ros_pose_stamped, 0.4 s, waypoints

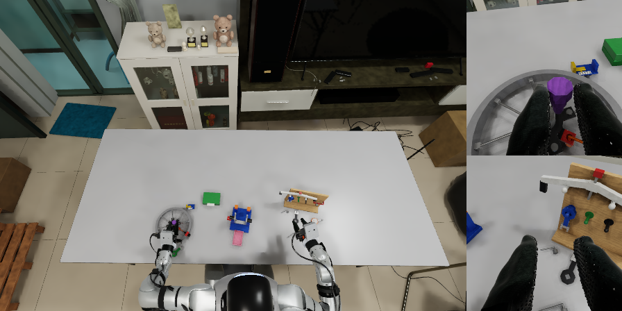R 272 -241 161, 89 25 -38, 27 -96 1, 28. L 290 306 81, 97 -8 -22, -9 -99 -5, 19. Camera 28 42 1169, 49 -1 -87, -1 -100 0
right_pose: {position: {x: 0.2722, y: -0.2410, z: 0.1613}, orientation: {x: -0.823, y: -0.119, z: -0.551, w: 0.072}}
right_gripper: {position: 0.0279}
left_pose: {position: {x: 0.2901, y: 0.3059, z: 0.0813}, orientation: {x: 0.778, y: -0.051, z: 0.626, w: 0.010}}
left_gripper: {position: 0.0185}

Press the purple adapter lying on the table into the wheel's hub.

right_pose: {position: {x: 0.2719, y: -0.2409, z: 0.1618}, orientation: {x: -0.822, y: -0.119, z: -0.552, w: 0.073}}
right_gripper: {position: 0.0287}
left_pose: {position: {x: 0.2942, y: 0.3196, z: 0.0842}, orientation: {x: 0.767, y: -0.015, z: 0.641, w: 0.011}}
left_gripper: {position: 0.0000}
